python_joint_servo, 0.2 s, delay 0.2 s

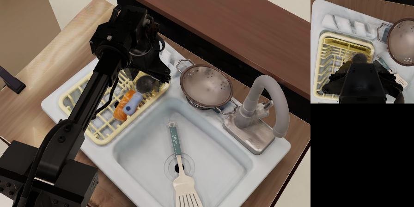R joints 16 17 -8 -4 81 11, 359 86 130, 2 -10 -99, 9 -99 10, 46. Camera 82 -127 746, 36 25 -90, 57 -82 0
arm.servo_j([0.281, 0.290, -0.145, -0.071, 1.412, 0.184])
arm.gripper.move(0.046)

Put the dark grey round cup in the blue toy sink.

arm.servo_j([0.284, 0.304, -0.122, -0.073, 1.377, 0.184])
arm.gripper.move(0.048)
